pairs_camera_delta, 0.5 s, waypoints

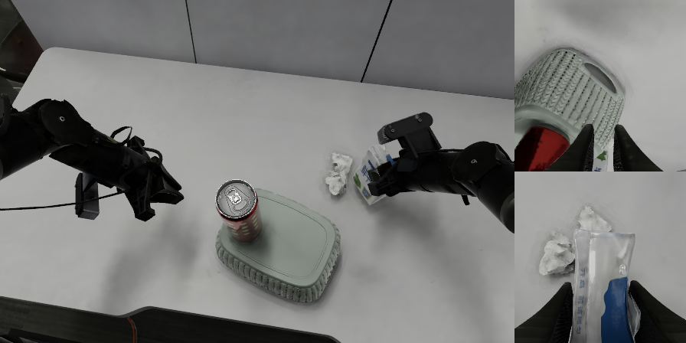R 224 -2 686, -26 -3 96, 89 -39 23, 36. L -136 34 626, 54 39 75, -28 -76 59, 13. Camera 710, 0 -48 -87

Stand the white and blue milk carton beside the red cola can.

R: position x=-122 y=+44 z=-150 rotation rx=+8.6 ry=+4.5 rz=-14.9 grip=-36 | L: position x=+0 y=+0 z=+0 rotation rx=-0.1 ry=+0.0 rz=-0.1 grip=-1
